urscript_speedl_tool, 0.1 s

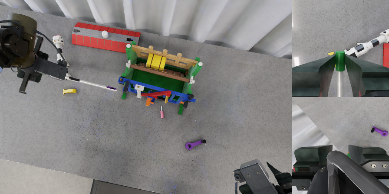R 291 510 -75, 23 75 61, -74 55 -39, 36. L -346 602 218, -25 96 11, 25 -5 97, 17. Camera 768, 1 98 21, 100 -1 0

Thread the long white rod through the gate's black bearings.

speedl(in_tool([0.000, 0.000, 0.000, 0.00, 0.00, 0.00]), a=5) # right
rq_move(145) # right
speedl(in_tool([-0.017, 0.043, -0.014, 0.00, 0.00, 0.00]), a=5) # left
rq_move(255) # left
